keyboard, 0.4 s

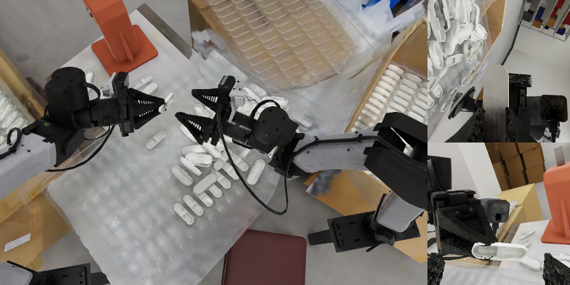R -52 621 307, -91 -7 41, 36 36 86, 78. L -118 640 315, 92 28 28, 16 -91 37, 18. Camera 830, 0 94 34, 100 0 0

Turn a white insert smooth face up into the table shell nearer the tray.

R> d25 f11 w2 i3 q8 l14 x12 L> a32 f18 w15 i4 e2 j15 x4
